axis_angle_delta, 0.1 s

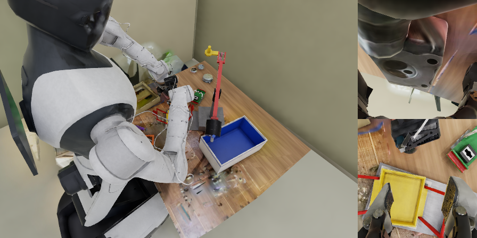R 415 84 140, 34 54 -77, 93 -34 17, 66. L 457 273 28, 29 13 -95, -96 3 -28, 120. Camera -6 -477 919, 35 47 -81, 80 -60 0

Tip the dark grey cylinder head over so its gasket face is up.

right position: 0.0 0.0 0.0; gripper: 6.8
left position: 0.0 0.0 0.0; gripper: 12.0
